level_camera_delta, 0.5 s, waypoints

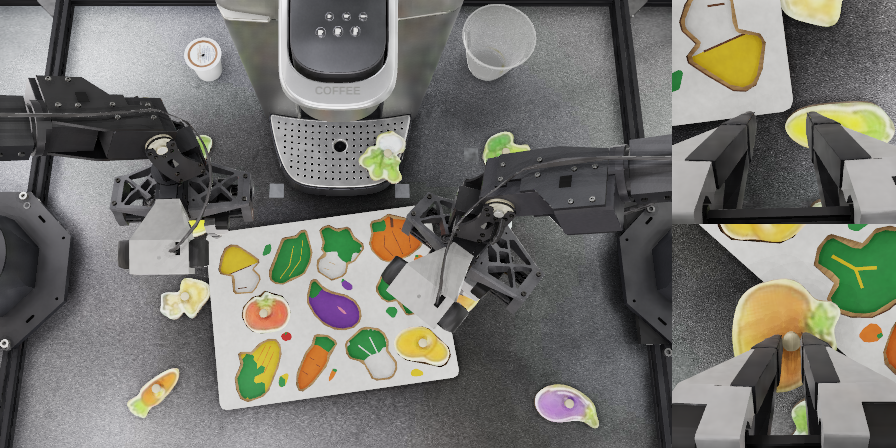R 132 723 114, -5 97 -25, -76 13 64, 10. L -175 725 178, 1 97 -24, -100 0 -3, 28. Camera 792, -1 97 25, 100 1 0

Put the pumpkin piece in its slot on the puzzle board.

R440527567497543498490 L465515529497501501501
